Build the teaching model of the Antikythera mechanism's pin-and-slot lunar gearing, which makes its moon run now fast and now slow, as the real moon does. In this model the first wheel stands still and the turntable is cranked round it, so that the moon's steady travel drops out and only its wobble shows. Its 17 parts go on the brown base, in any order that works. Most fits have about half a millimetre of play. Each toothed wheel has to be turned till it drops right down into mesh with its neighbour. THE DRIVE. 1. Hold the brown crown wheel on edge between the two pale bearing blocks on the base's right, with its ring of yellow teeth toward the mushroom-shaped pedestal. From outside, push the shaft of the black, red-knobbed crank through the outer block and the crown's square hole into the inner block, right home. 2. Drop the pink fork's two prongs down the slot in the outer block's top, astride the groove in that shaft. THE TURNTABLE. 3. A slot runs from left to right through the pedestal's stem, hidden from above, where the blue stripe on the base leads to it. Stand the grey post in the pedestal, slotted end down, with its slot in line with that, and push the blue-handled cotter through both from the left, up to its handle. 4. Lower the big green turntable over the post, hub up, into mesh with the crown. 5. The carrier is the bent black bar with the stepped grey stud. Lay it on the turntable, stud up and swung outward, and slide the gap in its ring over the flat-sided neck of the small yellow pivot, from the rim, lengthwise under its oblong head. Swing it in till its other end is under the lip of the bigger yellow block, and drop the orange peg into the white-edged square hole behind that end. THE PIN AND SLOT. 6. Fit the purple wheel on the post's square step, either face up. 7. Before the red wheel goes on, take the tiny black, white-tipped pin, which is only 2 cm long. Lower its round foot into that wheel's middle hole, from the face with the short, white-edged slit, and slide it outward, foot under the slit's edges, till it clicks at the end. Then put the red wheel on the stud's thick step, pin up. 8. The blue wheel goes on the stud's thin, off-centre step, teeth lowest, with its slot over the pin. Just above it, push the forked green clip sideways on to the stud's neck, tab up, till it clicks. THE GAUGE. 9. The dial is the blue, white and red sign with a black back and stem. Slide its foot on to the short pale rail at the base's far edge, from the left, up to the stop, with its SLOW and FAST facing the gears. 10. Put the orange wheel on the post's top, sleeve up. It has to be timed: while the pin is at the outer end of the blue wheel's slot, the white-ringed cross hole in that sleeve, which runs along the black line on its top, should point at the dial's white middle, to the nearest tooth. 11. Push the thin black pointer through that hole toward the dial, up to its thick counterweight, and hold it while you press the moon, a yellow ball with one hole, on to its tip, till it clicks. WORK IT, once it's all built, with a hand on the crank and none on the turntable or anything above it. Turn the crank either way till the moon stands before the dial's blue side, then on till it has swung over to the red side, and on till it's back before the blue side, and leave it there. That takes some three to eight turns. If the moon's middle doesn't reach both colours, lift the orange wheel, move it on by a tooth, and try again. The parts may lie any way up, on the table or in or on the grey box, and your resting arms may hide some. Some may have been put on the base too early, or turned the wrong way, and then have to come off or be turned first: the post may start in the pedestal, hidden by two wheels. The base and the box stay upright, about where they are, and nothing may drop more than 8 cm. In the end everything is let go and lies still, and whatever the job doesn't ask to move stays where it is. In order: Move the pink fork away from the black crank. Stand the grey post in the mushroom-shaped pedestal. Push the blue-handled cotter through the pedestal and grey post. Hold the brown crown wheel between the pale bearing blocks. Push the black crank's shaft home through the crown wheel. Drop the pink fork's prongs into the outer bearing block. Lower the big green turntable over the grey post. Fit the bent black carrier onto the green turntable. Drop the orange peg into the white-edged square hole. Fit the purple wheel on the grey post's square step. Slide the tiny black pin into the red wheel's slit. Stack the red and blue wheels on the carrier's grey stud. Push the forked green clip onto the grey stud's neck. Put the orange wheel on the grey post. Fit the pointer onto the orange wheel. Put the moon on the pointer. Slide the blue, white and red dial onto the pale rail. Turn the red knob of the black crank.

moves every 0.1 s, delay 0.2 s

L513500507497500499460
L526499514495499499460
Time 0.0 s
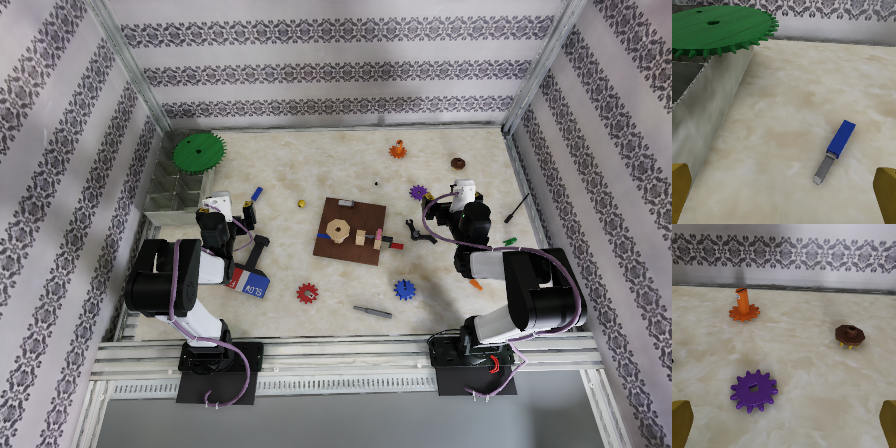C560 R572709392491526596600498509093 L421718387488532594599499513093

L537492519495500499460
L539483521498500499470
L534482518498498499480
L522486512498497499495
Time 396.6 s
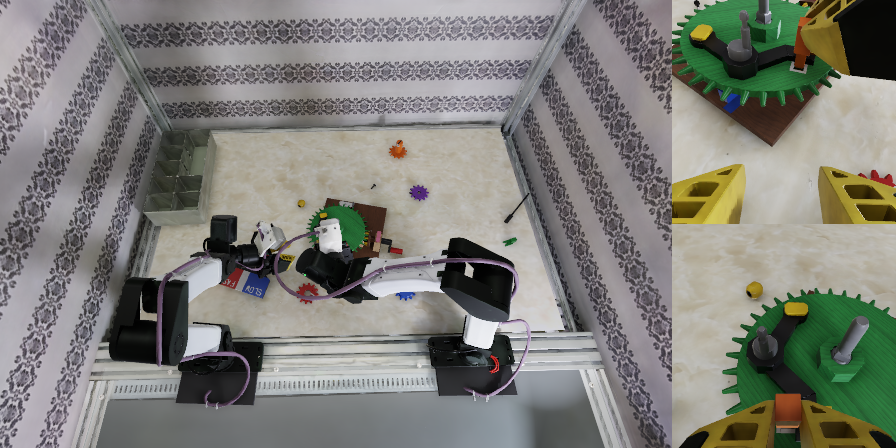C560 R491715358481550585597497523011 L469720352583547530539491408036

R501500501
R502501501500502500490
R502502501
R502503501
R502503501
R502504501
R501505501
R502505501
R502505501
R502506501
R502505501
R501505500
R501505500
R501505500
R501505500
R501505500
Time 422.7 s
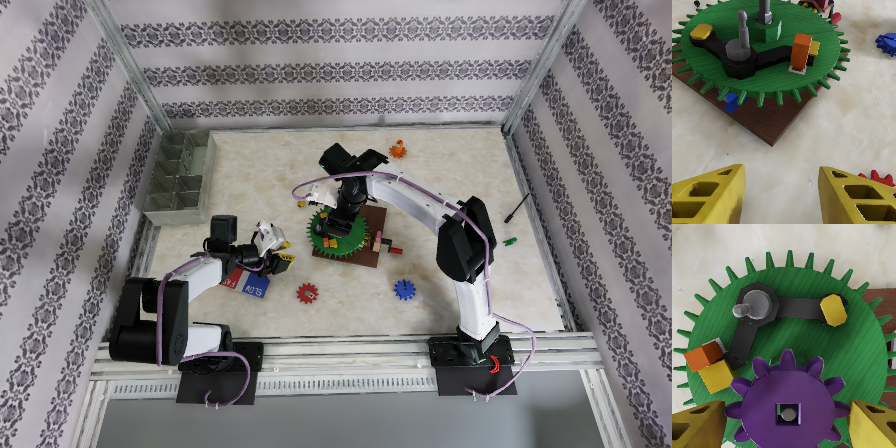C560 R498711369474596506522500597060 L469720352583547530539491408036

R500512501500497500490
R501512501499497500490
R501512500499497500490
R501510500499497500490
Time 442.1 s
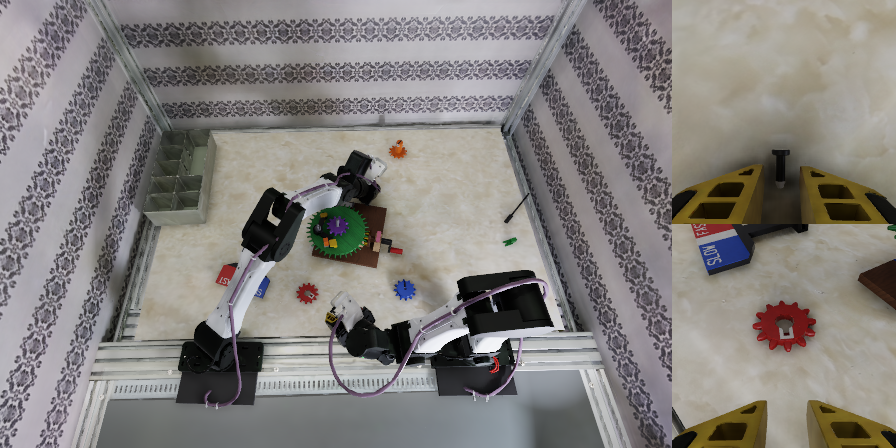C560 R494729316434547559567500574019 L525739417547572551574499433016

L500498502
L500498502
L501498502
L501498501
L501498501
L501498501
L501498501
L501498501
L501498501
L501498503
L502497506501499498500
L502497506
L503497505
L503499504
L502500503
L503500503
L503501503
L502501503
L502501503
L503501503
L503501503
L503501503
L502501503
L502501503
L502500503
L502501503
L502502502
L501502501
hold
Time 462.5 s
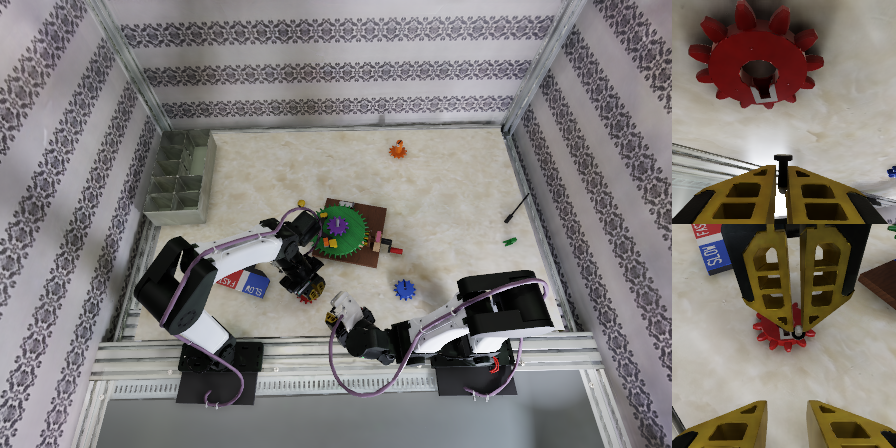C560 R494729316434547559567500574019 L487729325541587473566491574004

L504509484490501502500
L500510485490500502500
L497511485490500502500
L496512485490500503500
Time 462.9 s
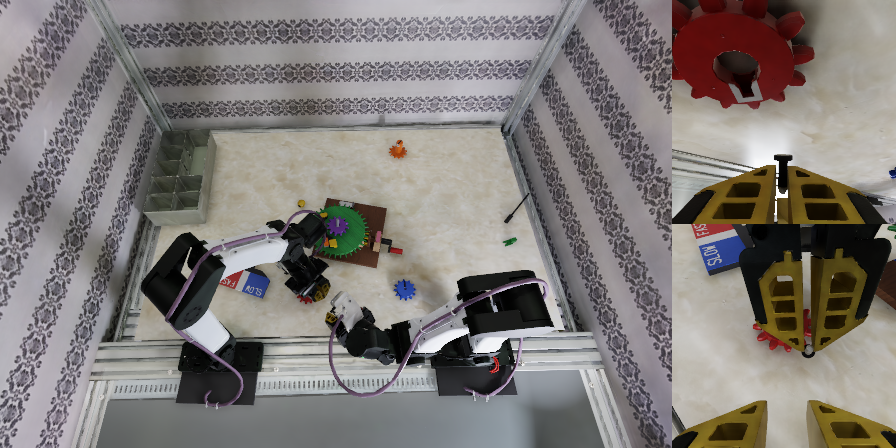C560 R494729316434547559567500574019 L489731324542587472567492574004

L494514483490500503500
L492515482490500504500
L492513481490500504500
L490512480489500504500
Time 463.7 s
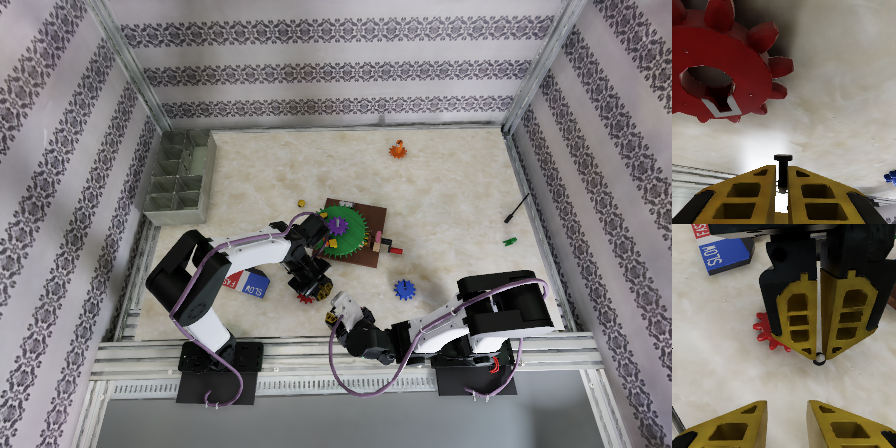C560 R494729316434547559567500574019 L491733325543586473567490574004

L490508480490501505500
L492504485492500504500
L494501489494500503500
L495500493496500502500
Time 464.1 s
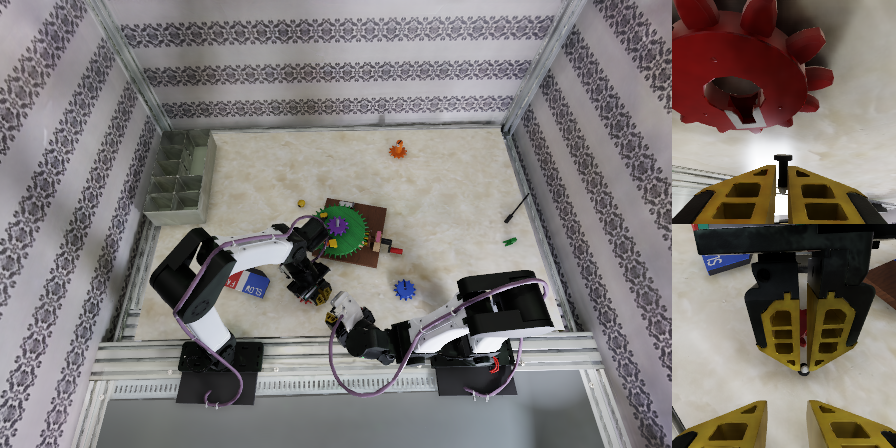C560 R494729316434547559567500574019 L490735322541585467568496574004

L496501496
L497501498
hold
hold
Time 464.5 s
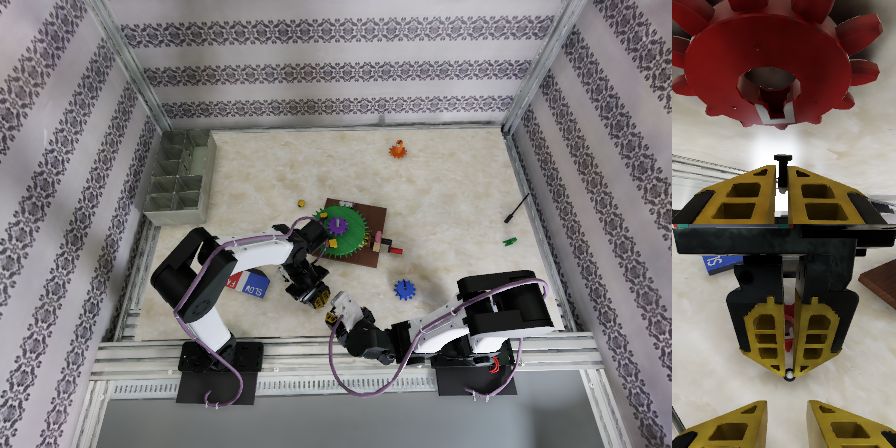C560 R494729316434547559567500574019 L489735320540585464568500574004

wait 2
L500500502500500499500
L500500502500500498500
L500500502499500497500
L500501502499501496500
L501501503499500496500
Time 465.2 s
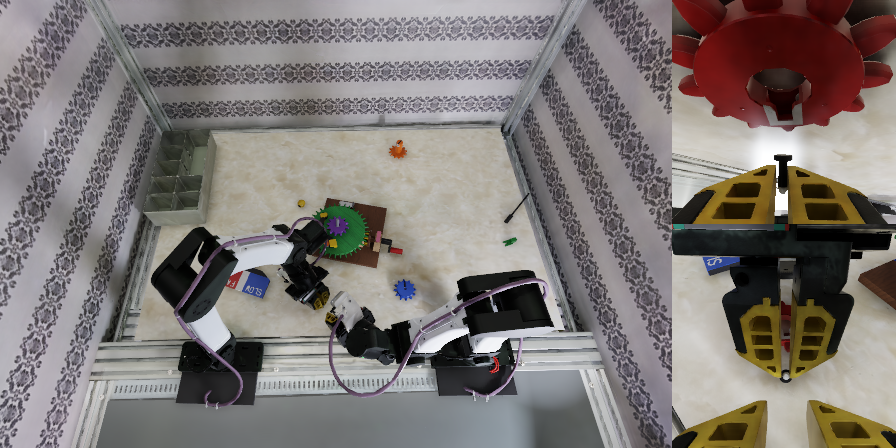C560 R494729316434547559567500574019 L488736319540584463568500574004

L501502504499500496500
L502502505500500496500
L502503506501500496500
L502503506501500497500
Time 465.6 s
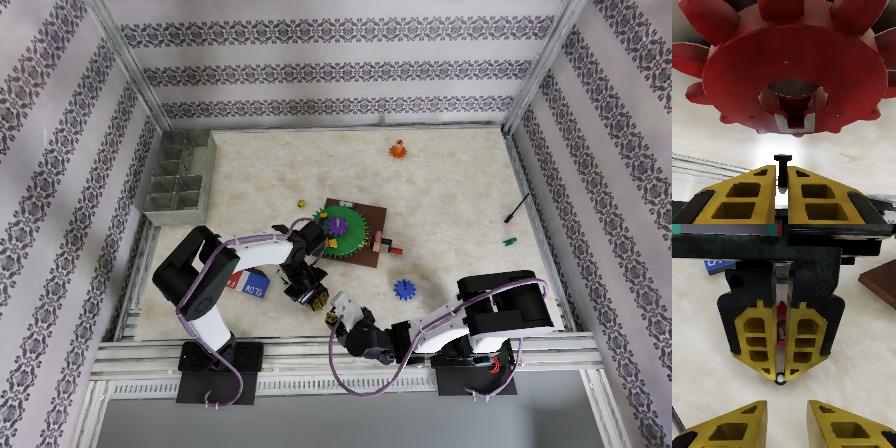C560 R494729316434547559567500574019 L488736319541582460568502573004

L503503506502500497500
L504502507503500497500
L504501508503500496500
L504501508503500497500
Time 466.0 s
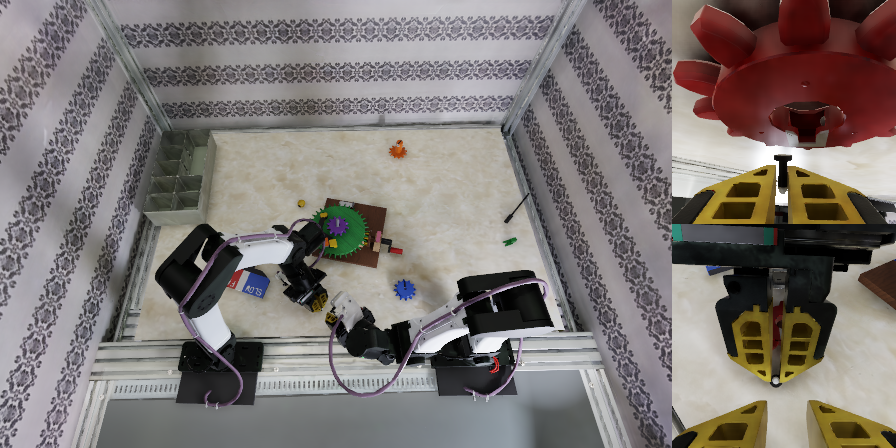C560 R494729316434547559567500574019 L487737318541582459568503573004

L504501508503500497500
L504501508504500497500
L504501508504500497500
L503501507503500498500
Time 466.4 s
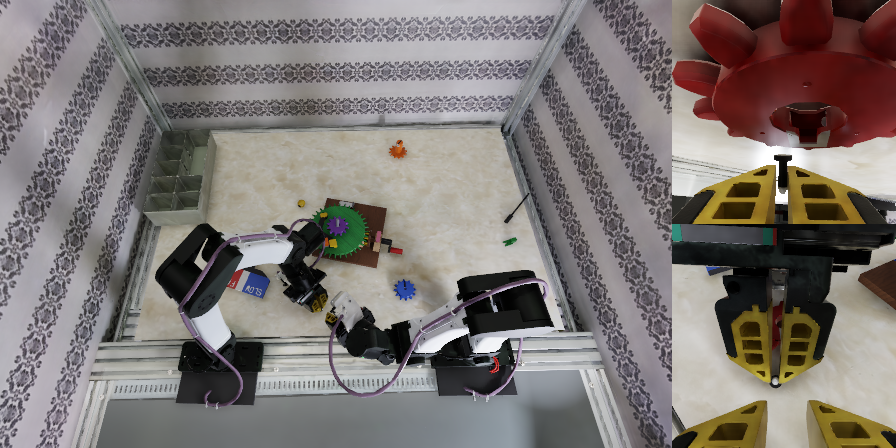C560 R494729316434547559567500574019 L488737318542581459568502573004

L502501506
L501501504
L501501502
L500501502
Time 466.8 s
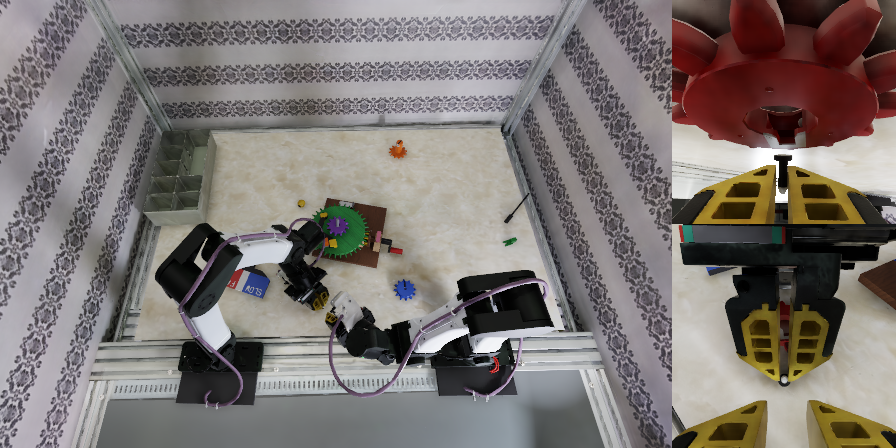C560 R494729316434547559567500574019 L488737319543581460568500573004

L500501502
L500501502
L500500502
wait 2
L500500502
L500500502
L500500502
L501500503502499500514
L501500504502499500512
L501499503501499500507
L501497499
L501496498
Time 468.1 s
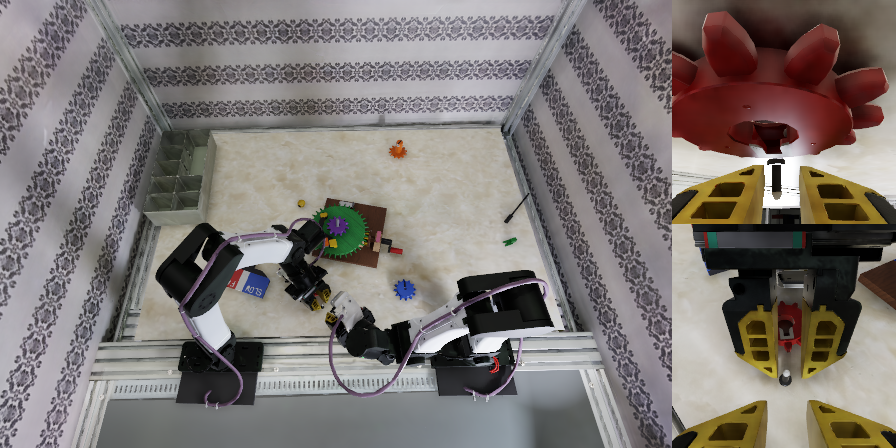C560 R494729316434547559567500574019 L488738321543583463568498573016

L501495497
L498488497498500499500
L495482496498501500500
L488481503500504502540
L482480508503507504540
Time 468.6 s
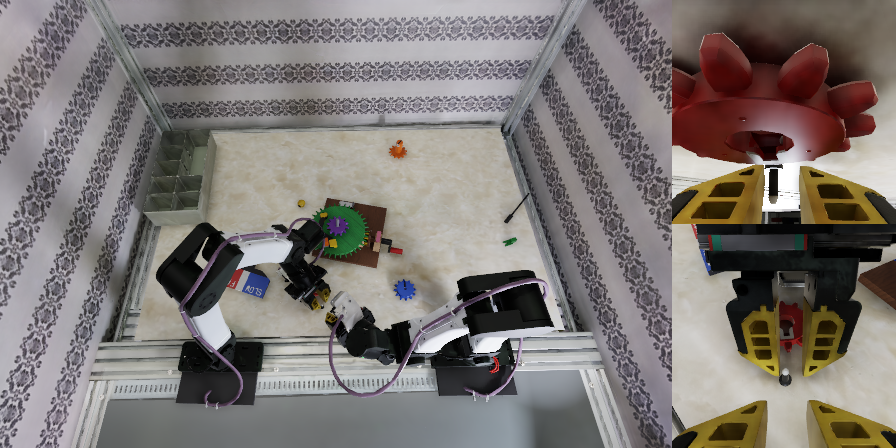C560 R494729316434547559567500574019 L488738322542583463568498574016

L475483514505509506523
L471487514506510508500
L475490507503509507500
L477493504502508507500
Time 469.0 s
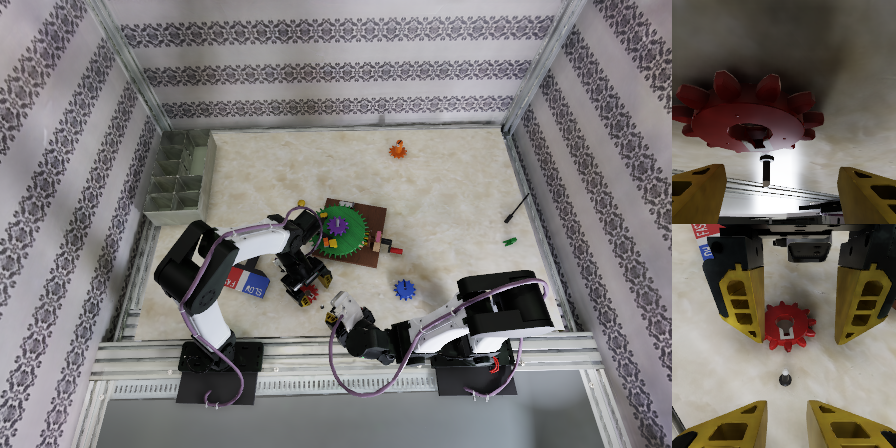C560 R494729316434547559567500574019 L483735329537587468572495570057

L479494502501507507500
L481495503501506507500
L483495502500506506500
L485496499499505506500
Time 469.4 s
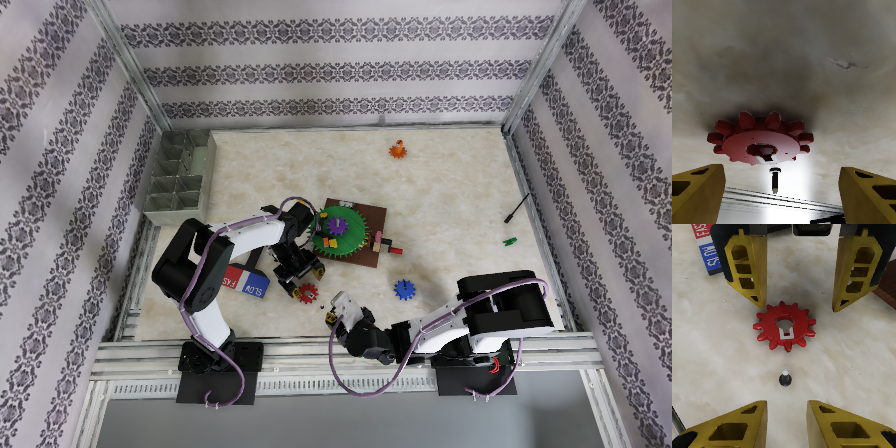C560 R494729316434547559567500574019 L478734333532590471575495566057

L487496498498504505500
L488496498498503505500
L489496499498502504500
L489496499498502504500
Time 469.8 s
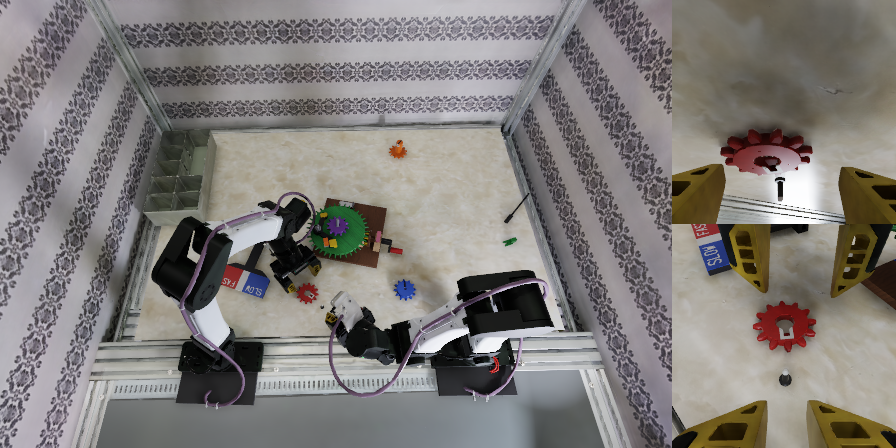C560 R494729316434547559567500574019 L476734335529592472577495564057

L490496497497502504500
L492496495496502503500
L494496493496502503500
L494496492496501503500
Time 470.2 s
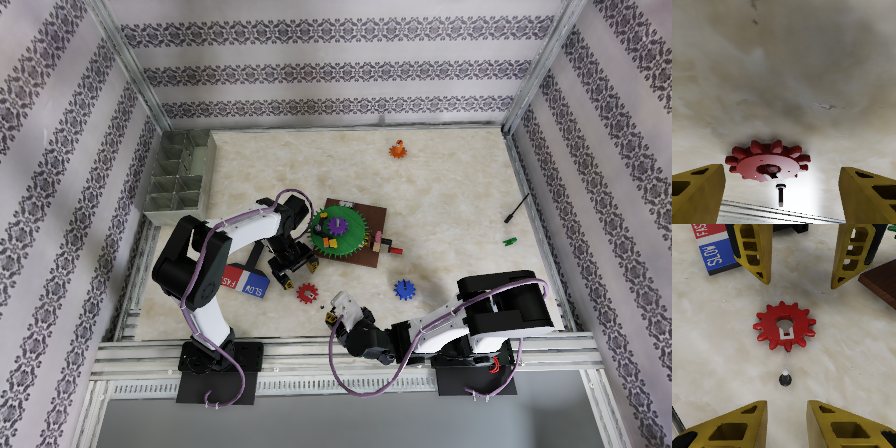C560 R494729316434547559567500574019 L474734337527592473577496563057

L495496492496501503500
L495495491496501502500
L496496492497501502500
L497497494497501501500
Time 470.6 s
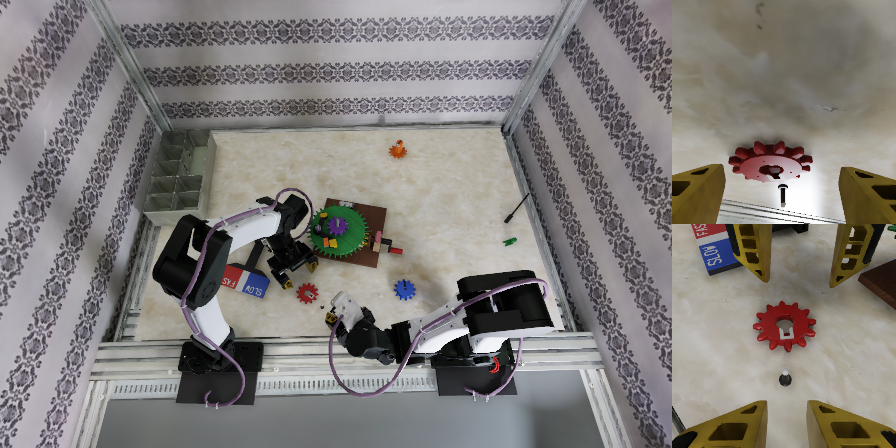C560 R494729316434547559567500574019 L474733337526592472578497563057

L498498496
L500498499
hold
hold
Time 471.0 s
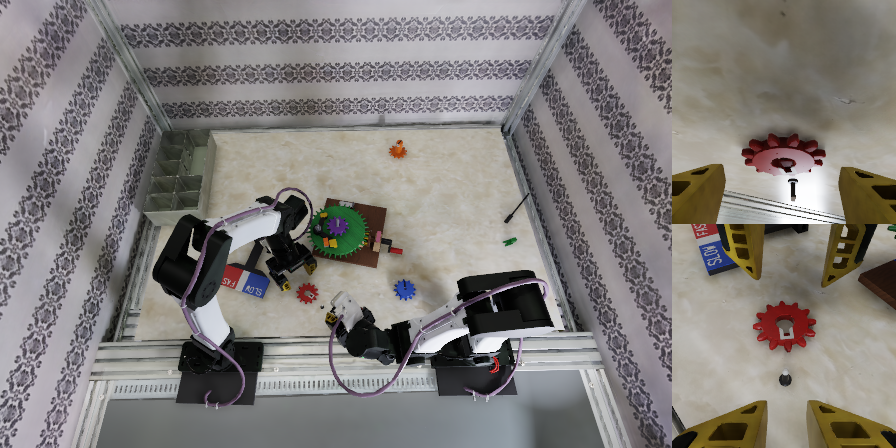C560 R494729316434547559567500574019 L473733335525592469578500562057

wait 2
R498503504500504500500 L504505498501499499500
R495506507500508501500 L507510497
R492510509500510500500 L508515494
R490510509500512501500 L508519492
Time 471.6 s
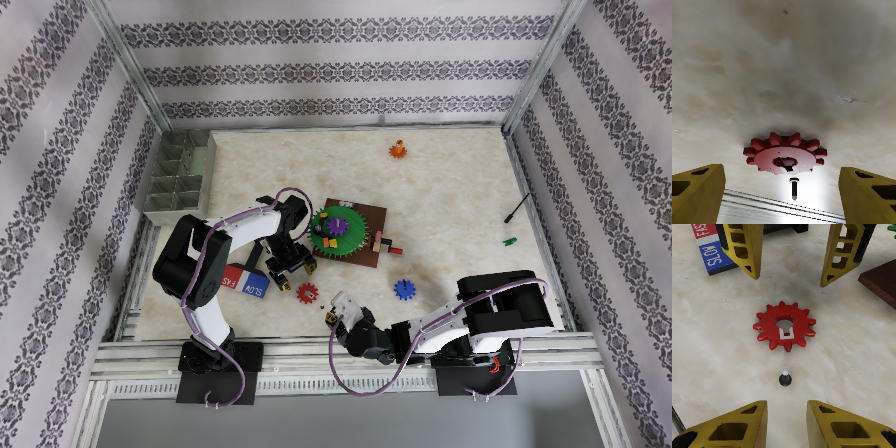C560 R494730316435547560568500574019 L473733335525592469578500562057

R490509510500511501500 L507520491
R491509510501511500500 L506518493
R492510511501508499500 L506515496
R494510511501506499500 L505514497
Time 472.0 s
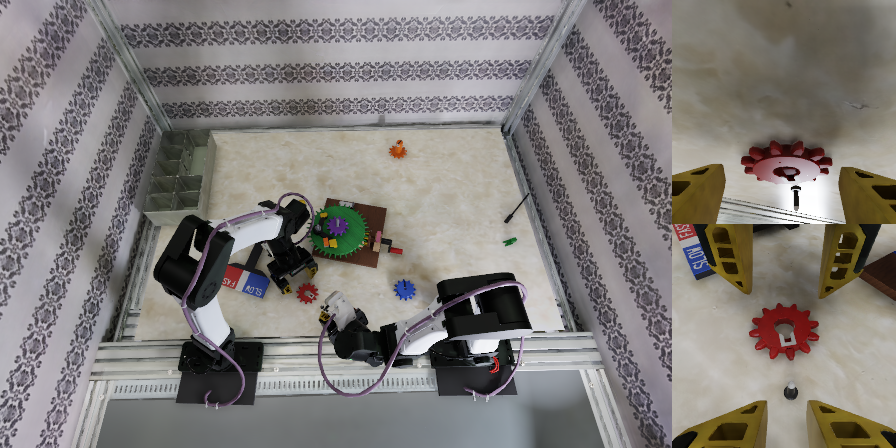C560 R489732317440547564573501568019 L474736334525592469578500562057

R496509511501504499500 L505513496
R496507512501504499500 L504511495
R493504512501503500500 L504510495
R493502509 L504509495
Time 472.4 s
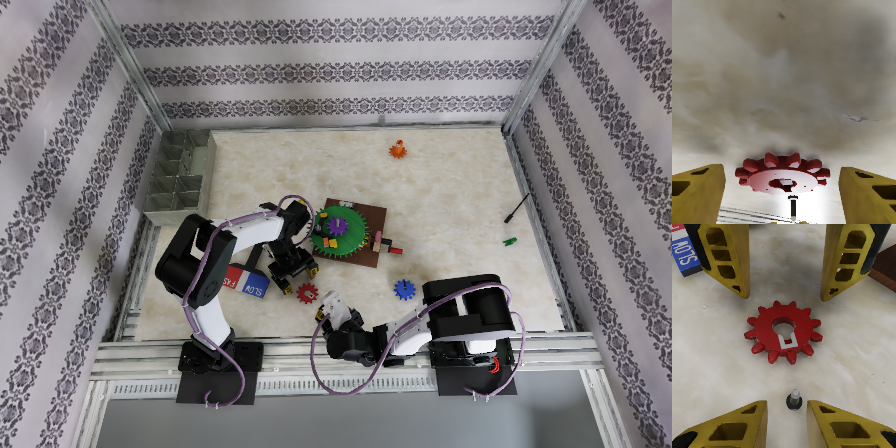C560 R489735319443548566576499566019 L474737334525592470578499563057

R493503509 L504509495
R494505508 L504509494
R494505507 L503507495
R494504505 L503504498
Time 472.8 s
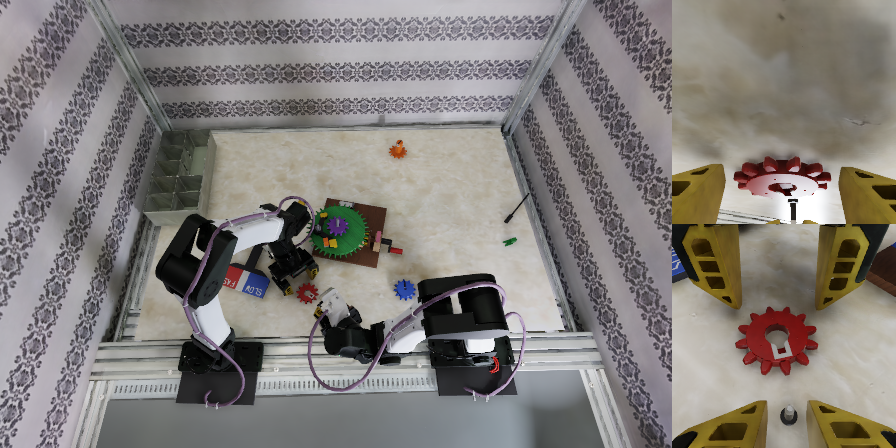C560 R488736322444547568577500564019 L474738333525592470578499563057

R494502502 L503501500
R494502502
R495503502
R495503502
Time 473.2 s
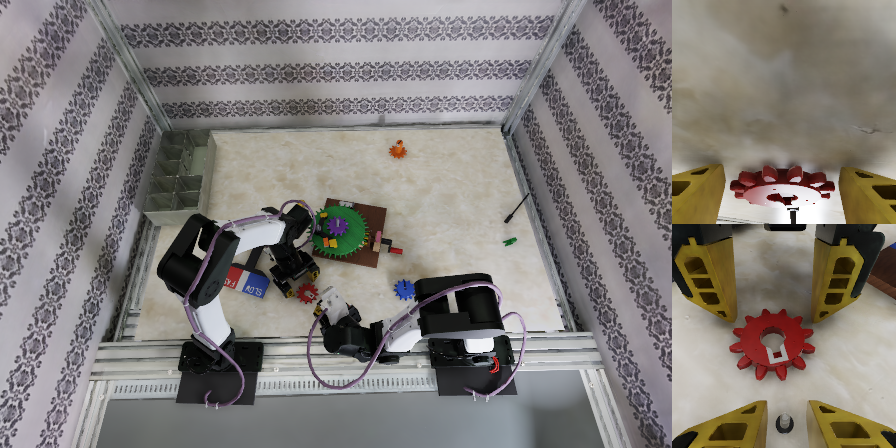C560 R487736322444547568577499564019 L475739333526592471577499563057

R496502502
R498501501
R498501500
hold
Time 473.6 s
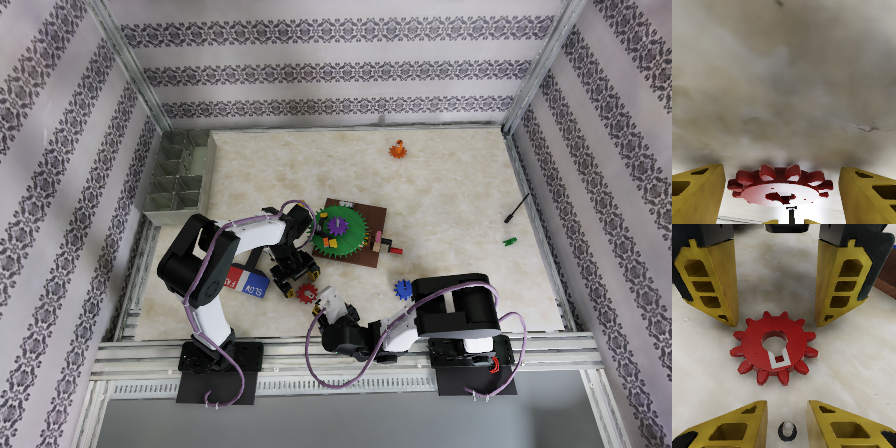C560 R486736323444547568577499564019 L475739333526592470577498563057

hold
hold
hold
hold
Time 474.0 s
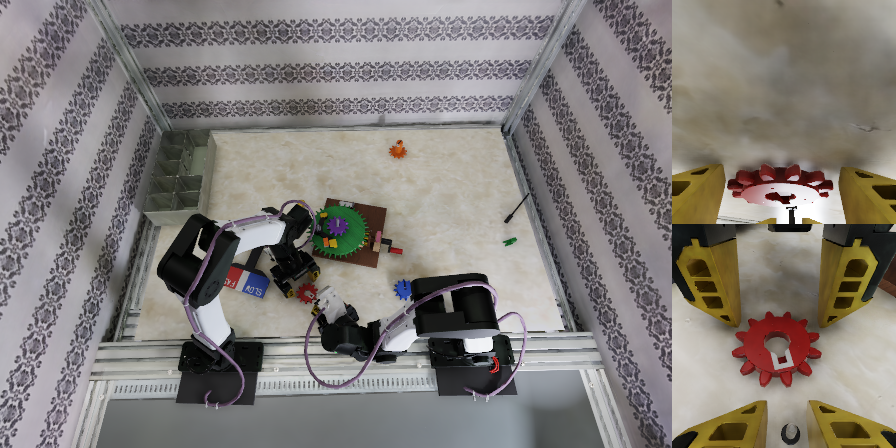C560 R486737323444547568577500564019 L475739333526592470577498563057

R503501500
R505501501500501500500 L499499500499501501500
R505501500500501500494 L499499500499501501494
R505502500500501499494 L499499500499501501494
R505502500500501499494 L499499500499501501493
R505502500
R505502501
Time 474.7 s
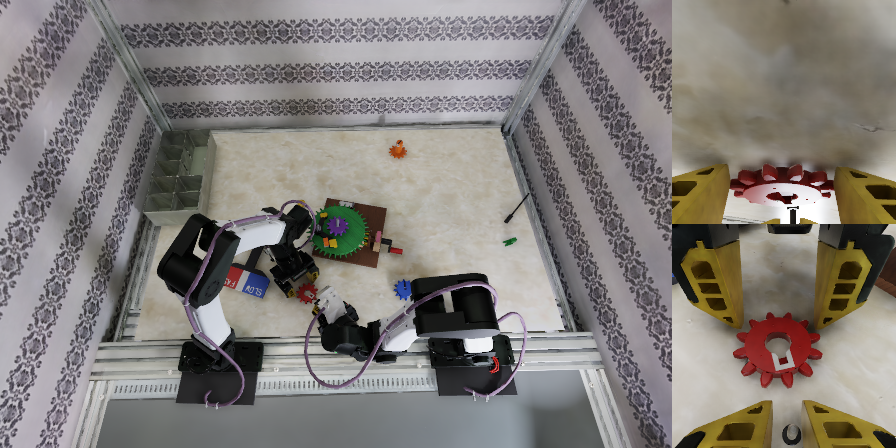C560 R486737323444547568577500564012 L475739333526592470577499563051

R505502501 L500499502
R505502500 L500499502
R505502500
R505502501
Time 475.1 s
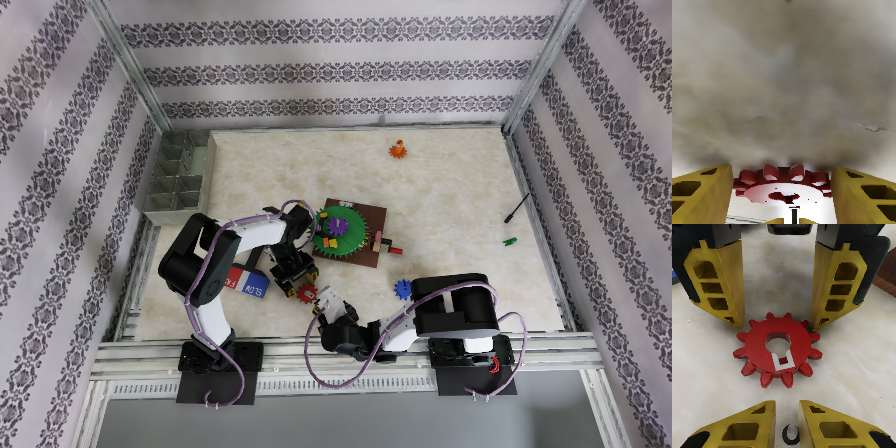C560 R486737323444547568577500564011 L475739333525592469578500563049

R505502501
R505501500500501499495 L500499501501500500494
R503500500500501500495 L500499501501500500494
R502500501500501500495 L500499501501500500488
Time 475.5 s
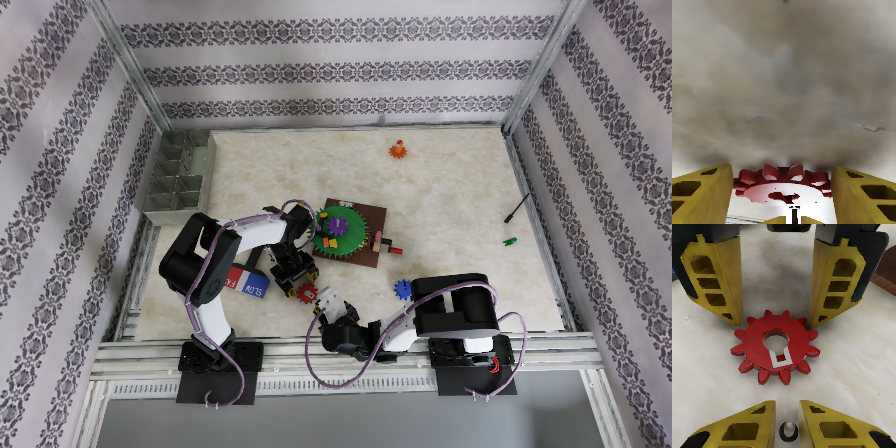C560 R487737323444547568577499564006 L475739333525592469578500563046

L500499501501500500488
L500499501501500500488
L500499501501500500494
R502499500501501499504 L500499501501500500494
